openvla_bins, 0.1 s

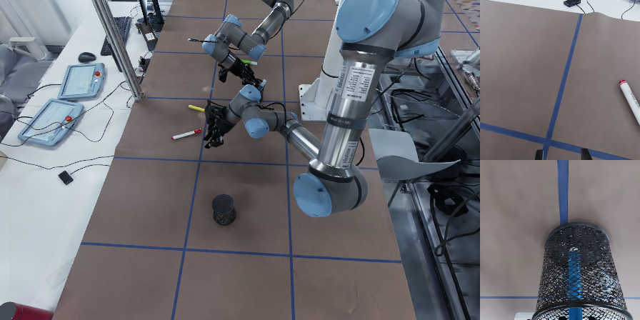R 83 -384 1419, 72 43 55, 7 -83 56, 24. L -142 -77 1221, -60 55 58, -21 -81 55, 38. Camera 1067, -1 -56 -83

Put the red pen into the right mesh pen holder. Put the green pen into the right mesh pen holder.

124 117 126 130 121 134 84 123 117 140 128 127 125 111
